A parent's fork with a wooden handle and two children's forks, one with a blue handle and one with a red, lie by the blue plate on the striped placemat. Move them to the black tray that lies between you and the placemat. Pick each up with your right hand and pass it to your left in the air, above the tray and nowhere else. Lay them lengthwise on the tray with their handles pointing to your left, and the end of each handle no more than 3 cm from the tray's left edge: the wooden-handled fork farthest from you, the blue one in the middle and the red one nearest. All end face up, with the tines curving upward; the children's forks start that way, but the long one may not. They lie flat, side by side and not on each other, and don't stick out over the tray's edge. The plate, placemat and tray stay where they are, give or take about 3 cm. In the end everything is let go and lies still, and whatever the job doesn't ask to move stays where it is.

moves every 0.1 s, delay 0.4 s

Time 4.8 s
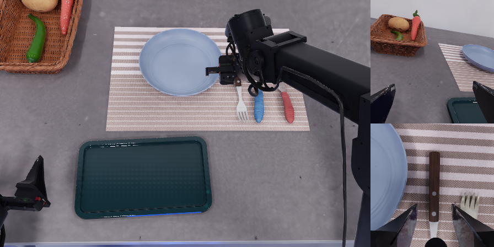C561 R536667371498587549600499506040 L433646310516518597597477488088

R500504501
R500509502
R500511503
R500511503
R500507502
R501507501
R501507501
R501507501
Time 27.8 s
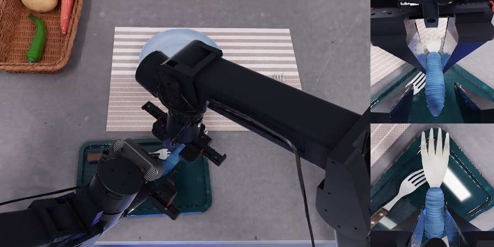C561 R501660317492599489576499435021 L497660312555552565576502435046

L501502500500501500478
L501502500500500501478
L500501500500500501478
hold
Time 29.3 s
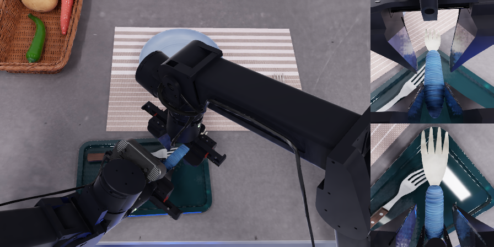C561 R501660317492599489576499435041 L497662313554553565576503435023

R515476510501499500500 L497500500
R528482515501498500500 L493500501
R535487519501498500500 L490500500
R522492512 L493499500
R521498512503495501500 L494499499499502499490
R525502515504493503500 L492500499499503499490
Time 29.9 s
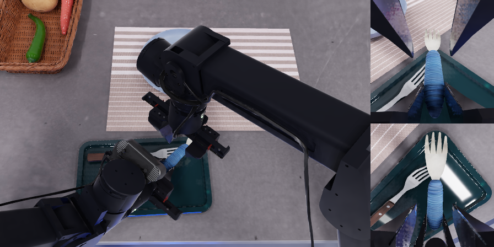C561 R505653320491599490576501435041 L496662313554553565576503435023

R533502522505494503500 L490501499500504499490
R523502517504495503500 L494501499500504500490
R521503515504494502500 L495499499500505499490
R524504517505492503500 L493499499500507499490
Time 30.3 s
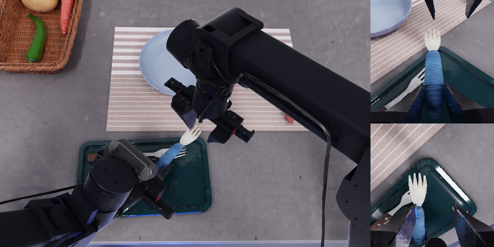C561 R513651325491599492578502438041 L493662313554553565576503435023

R531504522506492503500 L491500498500508499490
R523502517505494502500 L495500498500507499490
R521502516505493502500 L495499498500507499490
R524503518506491502500 L492499498500508499490
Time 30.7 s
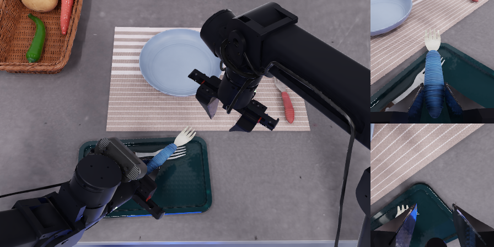C561 R523652331488599496582507443041 L490662313557553563573502432023

R530504521507491502500 L491500497500509499490
R528504521507490501500 L489502496499511499490
R524503519508487500500 L487502496499513499490
R521503517507485498500 L486501496499514499490
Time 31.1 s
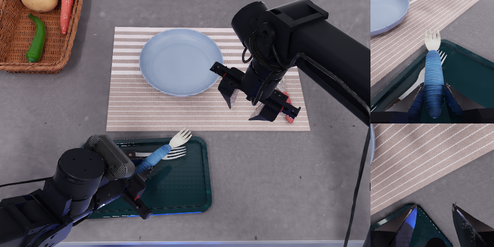C561 R535654339486599501586513450041 L486662314563552558567502426023

R519503516506485497500 L486501494500515499490
R518503515503486495500 L486501494500516499490
R517503515502486495500 L487500494500516499490
R516504512499486494500 L487501494499515499490
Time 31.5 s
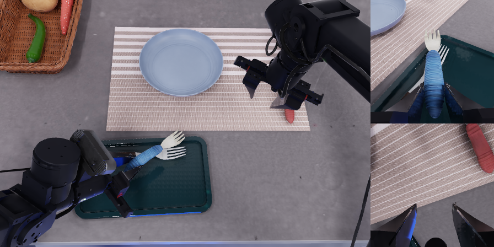C561 R545655346486599507591516462041 L481662314570552550558501418023

R515505510496486494500 L487502493499515498490
R515505509494487495500 L487503493499515498490
R514506507492487495500 L487502492499516498490
R513506505491488496500 L488502492498516498490
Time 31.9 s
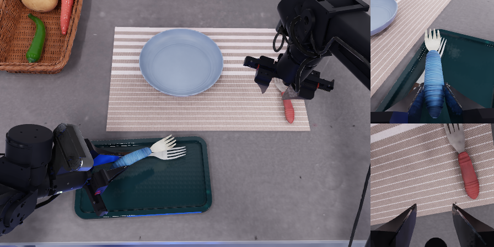C561 R551657351490599508596511476041 L475662314576551540546502411023

R511506504491489497500 L489503491498515497490
R509507503490489498500 L490503490498515497490
R508507503490490499500 L491502490498514497490
R506505500492493500500 L496500491498510497490
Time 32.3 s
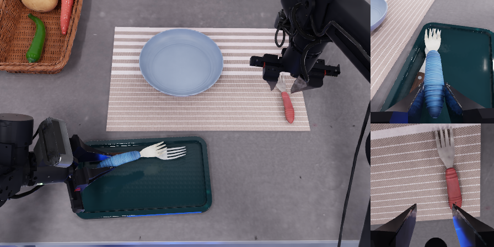C561 R557659354497600500599503490041 L469663314581551528532502405023

R504504499494495501500 L497501491498508496490
R503504501495495501500 L497501492498508496490
R503506502495495501500 L497501493497507496490
R503507501496497501500 L500501493497505496490
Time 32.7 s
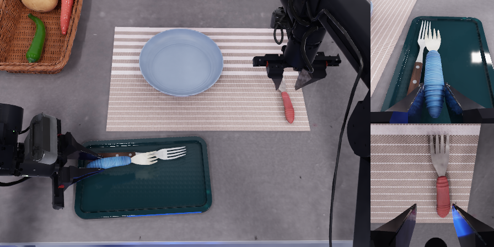C561 R560662357502599488600498503041 L465665313585551514516502401023

R503507500497498501500 L501502493497503496490
R502505501 L502502494497502496490
R501503501 L502499494497501496490
L502497495497500496490
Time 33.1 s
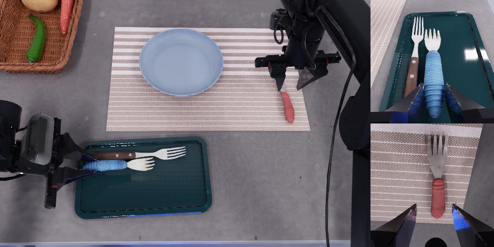C561 R562663357503598483600499508041 L463667313586551508508502400023

L502496495497500496490
L503496495497500496490
L503496494497500496490
L503496494496500496490
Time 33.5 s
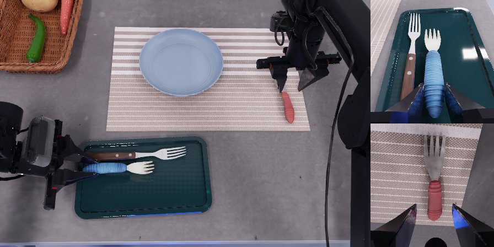C561 R563664358503598482600498509041 L463668313586551507506503400023

L502497496497500498490
L501498498
hold
hold
hold
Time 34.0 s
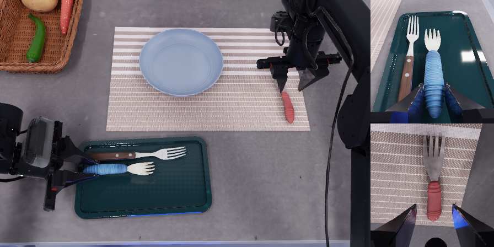C561 R563664358503598482600499509041 L463668312587548506506501400023

R500505499 L500504500
R500509498 L501508501
R500511498 L501511502
R500509499 L500512502
R500508500502499500500 L500511501
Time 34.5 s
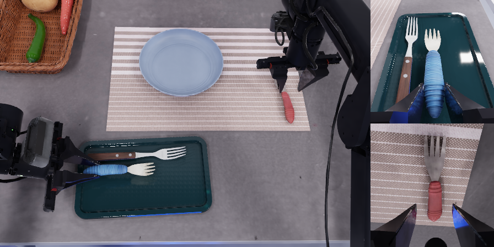C561 R563665358503598481600499509041 L463668311587548506506500400023

R500508501 L500510500
R500505501 L500506500
R501504501 L500504500500500500514
R501505501 L500503500500500500511
